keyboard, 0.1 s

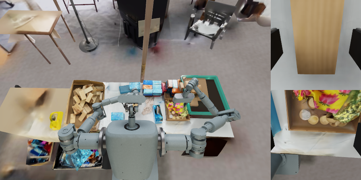R 374 1233 527, 0 100 -3, 100 0 2, 88. L -31 1425 621, 0 100 -1, 90 0 -43, 74. Camera 1474, -2 87 49, 100 2 0

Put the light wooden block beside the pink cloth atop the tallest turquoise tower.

R> x1 L> f6 x2
